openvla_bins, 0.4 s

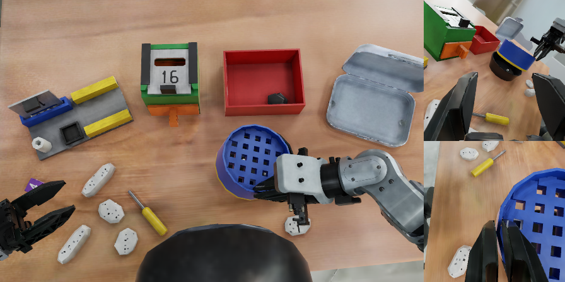R 76 80 565, -80 22 55, -1 -93 36, 5. L -216 84 524, 84 -50 21, 50 57 -66, 50. Camera 689, 0 -25 -97

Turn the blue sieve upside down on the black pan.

131 130 133 134 141 118 0 124 129 123 131 120 129 155
